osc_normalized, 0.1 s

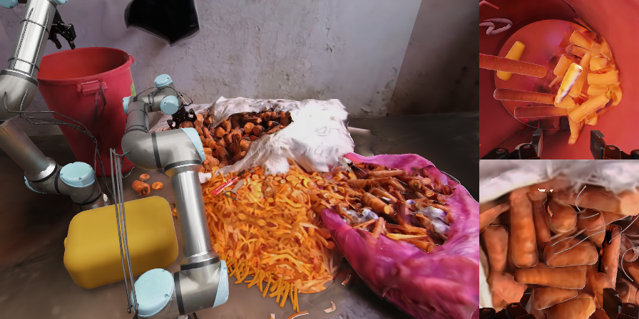R 546 376 189, 31 2 -95, 91 -29 29, 76. L 180 666 614, 20 20 -96, -71 71 0, 56. Camera -88 -784 982, 52 61 -61, 76 -65 0

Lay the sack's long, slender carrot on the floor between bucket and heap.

[0.084, -0.018, -0.020, -0.006, -0.024, -0.022, -0.74, 0.000, 0.000, 0.000, 0.000, 0.000, 0.000, -0.28]
